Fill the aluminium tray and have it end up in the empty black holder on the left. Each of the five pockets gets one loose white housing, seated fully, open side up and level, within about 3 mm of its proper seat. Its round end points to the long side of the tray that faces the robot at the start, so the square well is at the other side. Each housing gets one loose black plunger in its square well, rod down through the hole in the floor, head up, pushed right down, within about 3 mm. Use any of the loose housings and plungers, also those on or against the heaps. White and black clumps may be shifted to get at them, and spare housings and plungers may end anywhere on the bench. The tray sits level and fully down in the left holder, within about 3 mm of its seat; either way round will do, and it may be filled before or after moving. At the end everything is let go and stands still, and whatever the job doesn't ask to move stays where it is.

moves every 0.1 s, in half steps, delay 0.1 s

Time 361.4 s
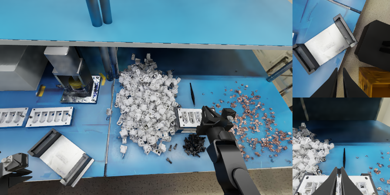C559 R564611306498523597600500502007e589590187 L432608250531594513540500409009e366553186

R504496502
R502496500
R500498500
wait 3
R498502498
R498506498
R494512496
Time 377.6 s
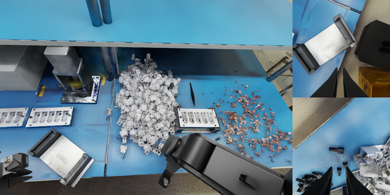C559 R535635269506599515417497556023e575540226 L432608250531594513540500409009e366553186

R502506502
R500506502
R500506502
R500504502
hold
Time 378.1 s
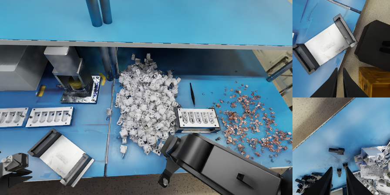C559 R535635269507599514417498556023e575541226 L432608250531594513540500409009e366553186

hold
hold
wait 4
R500500502
R502500502
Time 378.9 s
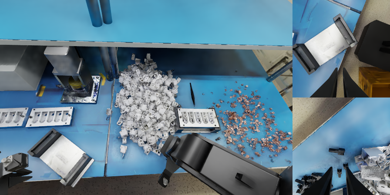C559 R536636269508599514417499556023e574541227 L432608250531594513540500409009e366553186

R506500504
R512500507
R515500511
R517498511500500498500
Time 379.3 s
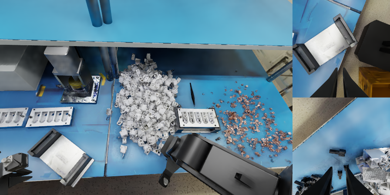C559 R536637269507599513417499555023e574541227 L432608250531594513540500409009e366553186

R517496513
R513494515
R509494513
R507494511
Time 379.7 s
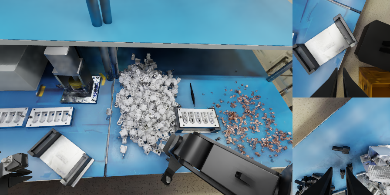C559 R538637270508599513417500555023e574540227 L432608250531594513540500409009e366553186

R505494510
R503494508
R503494508
R501492508
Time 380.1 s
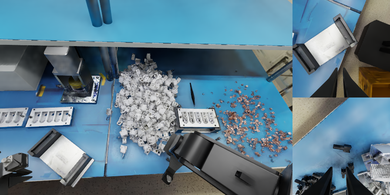C559 R539637270508599513417500555023e574540227 L432608250531594513540500409009e366553186

R501494508
R502494506
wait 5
R500500502
R498502502
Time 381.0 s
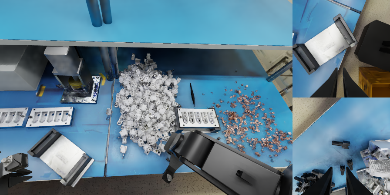C559 R539637271508599513417499555023e574540227 L432608250531594513540500409009e366553186

R500504502
R498506502
R498508500
R498510498
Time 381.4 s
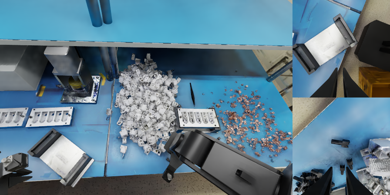C559 R539637272508599514417499556023e573540227 L432608250531594513540500409009e366553186

R498510496
R498510496
R496512494
R496514494
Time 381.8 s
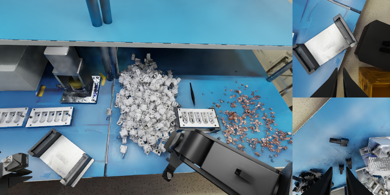C559 R539637273508599515417499556023e573540227 L432608250531594513540500409009e366553186

R499516492
R499518492
R501518490
R499518490
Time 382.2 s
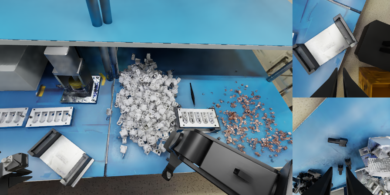C559 R539638273508599515417498556023e573540227 L432608250531594513540500409009e366553186

R499516490
R499518490
R497518490
R499518490
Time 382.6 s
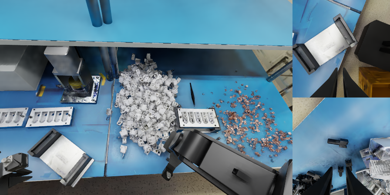C559 R539638273508599515417499556023e572540227 L432608250531594513540500409009e366553186

R497516490
R497516490
R500500500500500500500
hold
R500500498
hold
R500502496500500500484
R500502496500500500484
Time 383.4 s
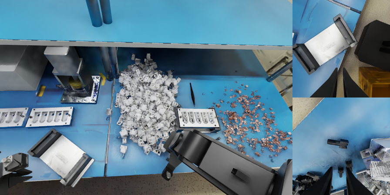C559 R539639273508599515417499556017e572541227 L432608250531594513540500409009e366553186

R498502496498500500495
R498502496
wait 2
R498496498
R498490498
R498476500
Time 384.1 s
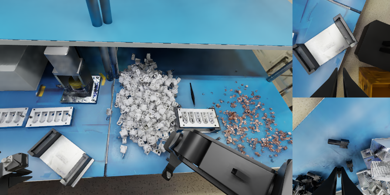C559 R540638273509598515417499556007e572540227 L432608250531594513540500409009e366553186

R496464500
R494464500
R498472498
R502484496504528506500
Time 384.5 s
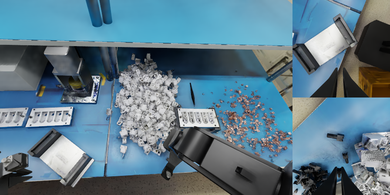C559 R538633273509598515416499555007e573539227 L432608250531594513540500409009e366553186

R504490496505556510500
R504502500507582518500
R516508501507604518500
R526508506509610519500
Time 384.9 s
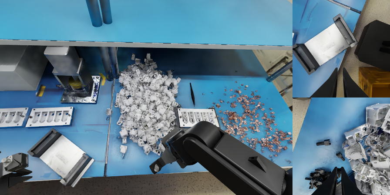C559 R535631272509598516457490590007e579549222 L432608250531594513540500409009e366553186

R532506506509610517500e548578443
R522504497507606518500e540570445
R509504491507602520500
R499498490509598519500
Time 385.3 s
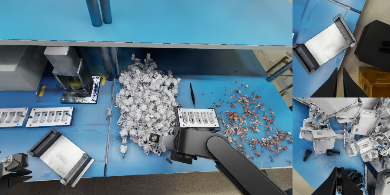C559 R540633274511598514539483591007e586564213 L432608250531594513540500409009e366553186

R492494493511598521500
R489496489509578519500
R483496491507560515500
R478488499511530511500e500502498
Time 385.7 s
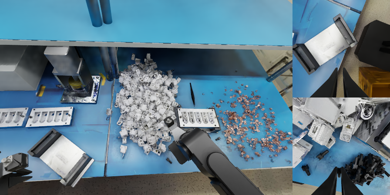C559 R542633273511599513587484547007e587572207 L432608250531594513540500409009e366553186

R480482503513506509500e512484503
R500468506522502503500
R521454517532508504500
R523454516536508506500
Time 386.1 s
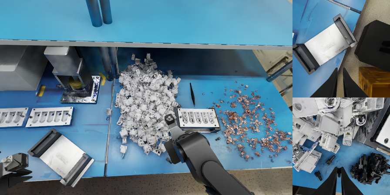C559 R539628275507596527590482539007e588573205 L432608250531594513540500409009e366553186

R517460515536508508500
R519462515536508508500e532498472
R523458522535508510500e530500474
R527462522536508508500
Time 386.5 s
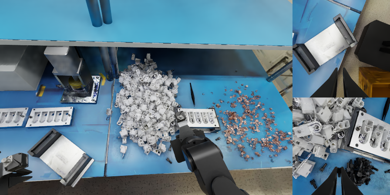C559 R541620280503586551594479528007e593574201 L432608250531594513540500409009e366553186

R527470522535510510500
R527472522533508512500
R532468526535508512500
R538468529535508512500
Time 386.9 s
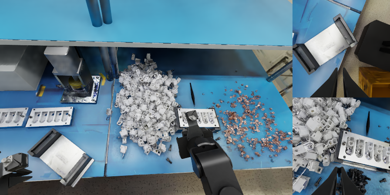C559 R544615287499570572597482518007e595577196 L432608250531594513540500409009e366553186

R536474528533508512500
R540478531533510512500
R542484533531510512500
R544496533529510514500
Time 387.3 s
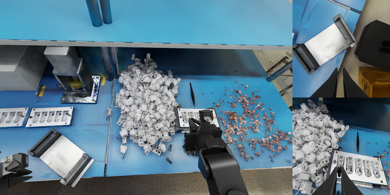C559 R549608294497547588599487511007e596580192 L432608250531594513540500409009e366553186

R540500535529510516500
R536508534527508516500
R534510534525506516500
R535516520513508509500
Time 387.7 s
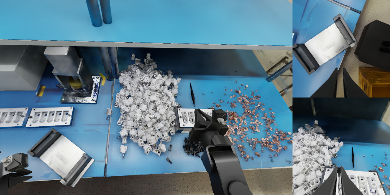C559 R553605301494524597600495507007e594584190 L432608250531594513540500409009e366553186

R531522516508508507500
R521518517508504507500
R523522518504504506500
R523514514504504504500
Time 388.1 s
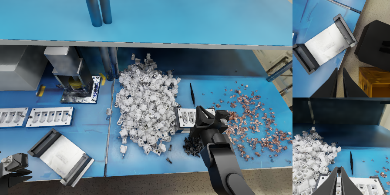C559 R555608304495518598600498506007e592586190 L432608250531594513540500409009e366553186

R519512509502506504500e488512497
R511512509
R506516506
R508518503
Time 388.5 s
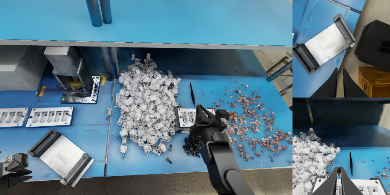C559 R556609306496517598600500505007e590587190 L432608250531594513540500409009e366553186

R510514501
R504512498
R504510498
R504510498
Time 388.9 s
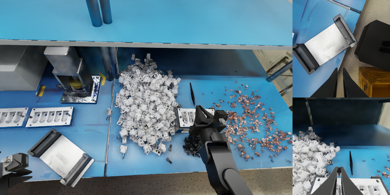C559 R556610306496517598600500504007e590587190 L432608250531594513540500409009e366553186

R508510499
R506508498500500500506
R506508498
R508508499
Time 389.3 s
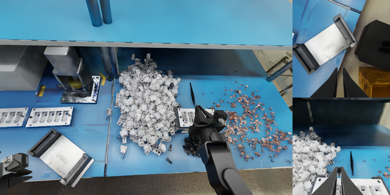C559 R556610306495517599600500505007e590587190 L432608250531594513540500409009e366553186

R508508499
R506502498
R502500500
hold
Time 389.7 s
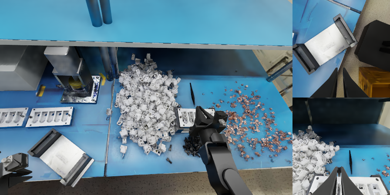C559 R557611306496517598600500504007e590588190 L432608250531594513540500409009e366553186

hold
R500498500
R502496502498502500500
R500498502494502502500
R496498502494500504500
R492494501496498506500
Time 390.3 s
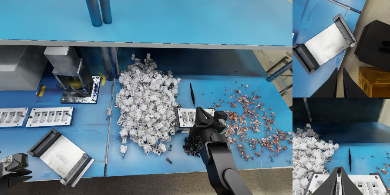C559 R558613306497521598600500503007e590588190 L432608250531594513540500409009e366553186

R492494501494498506500
R492498501496500504500
R488500501
R486498501500498504500
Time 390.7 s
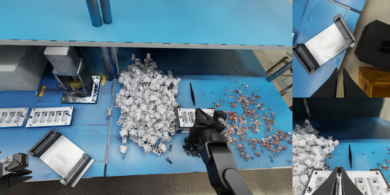C559 R557615305497524597600502503007e589588190 L432608250531594513540500409009e366553186

R486500501
R492500501
R490506499
R490510499
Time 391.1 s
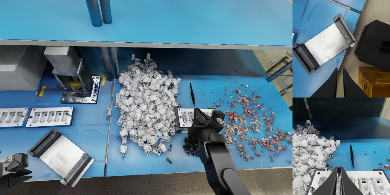C559 R556615305496524597600503503007e589588190 L432608250531594513540500409009e366553186

R492514497
R492516497
R492514495
R492512497
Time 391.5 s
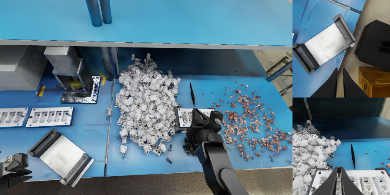C559 R555616305496524597600503503007e588589190 L432608250531594513540500409009e366553186

R494508498
R496506498
R496504498
R494506498
R496504498
R496504498
R496504498
R496502500
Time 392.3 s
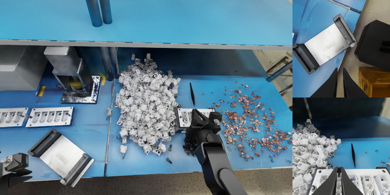C559 R555617305496524597600503503007e588589190 L432608250531594513540500409009e366553186

R498502500
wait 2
R498498500
R496498500
R496500500
R496500500
R496502500
R498504500
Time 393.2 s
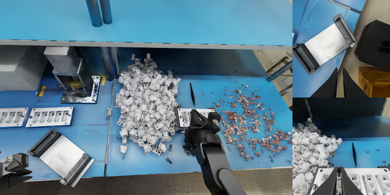C559 R554617305496524597600504503007e587589190 L432608250531594513540500409009e366553186

R498506500
R502506500
R502506500
R500506500
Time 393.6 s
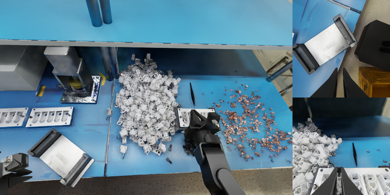C559 R554618305496524597600504503007e587589191 L432608250531594513540500409009e366553186

R500506500
R500508498
R502508498
R502508498
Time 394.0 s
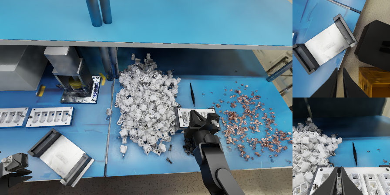C559 R554619305496524597600504503007e587590191 L432608250531594513540500409009e366553186

R500506500
R500504500
hold
hold
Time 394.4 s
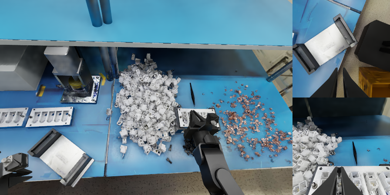C559 R554620305496524597600504503007e587590191 L432608250531594513540500409009e366553186

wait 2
R500502500
hold
R500504500
R500504500
R500506500
R500506500
R500506500
R500506498
